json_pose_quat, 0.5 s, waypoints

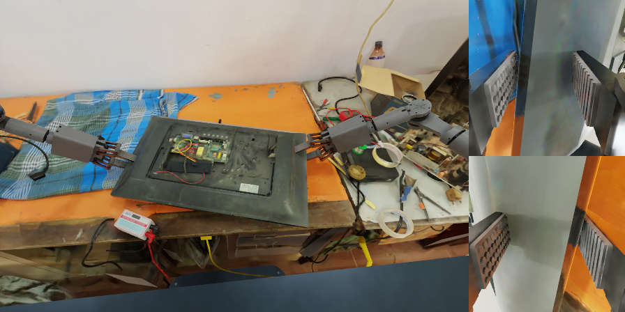R 476 -262 69, 5 82 -57, -4 -57 -82, 47. L 500 278 61, -5 -81 -58, -3 -58 81, 38. Base. Head -6 53. Camera 61 -5 634, 60 -6 -80, -10 -100 1
{"right": {"position": [0.476, -0.262, 0.069], "rotation": [0.464, -0.885, 0.029, -0.013], "gripper": 0.047}, "left": {"position": [0.500, 0.278, 0.061], "rotation": [0.457, 0.889, -0.023, -0.017], "gripper": 0.038}, "base": [0.000, 0.000, 0.000], "head": [-0.099, 0.920]}

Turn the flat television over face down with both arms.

{"right": {"position": [0.472, -0.262, 0.046], "rotation": [0.463, -0.886, 0.029, -0.012], "gripper": 0.017}, "left": {"position": [0.505, 0.278, 0.039], "rotation": [0.458, 0.888, -0.025, -0.030], "gripper": 0.014}, "base": [-0.001, 0.000, 0.001], "head": [-0.099, 0.914]}
